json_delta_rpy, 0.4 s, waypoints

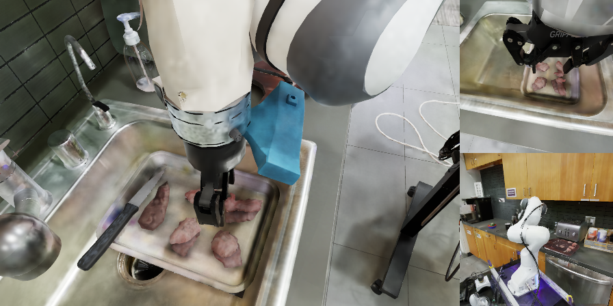R 407 633 28, -1 4 -100, 38 -93 -5, 72. Camera 252 797 422, 39 -49 -78, -83 -56 -7

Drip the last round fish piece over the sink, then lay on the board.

{"arm": {"position": {"x": -4.8, "y": 16.0, "z": -32.8}, "rotation": {"roll": -1.1, "pitch": -0.1, "yaw": 0.6}}}
